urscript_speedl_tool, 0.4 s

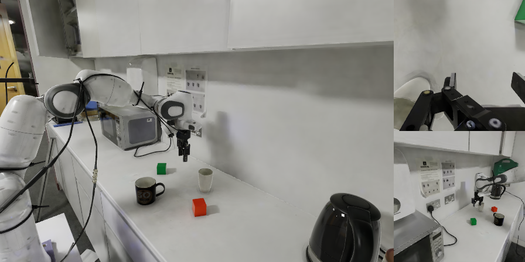R -62 447 946, -2 100 0, -37 -1 93, 75. Camera 577, 1 30 95, 100 -3 0

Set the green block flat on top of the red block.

speedl(in_tool([0.070, 0.093, 0.016, 0.01, 0.00, 0.26]), a=5)
rq_move(23)
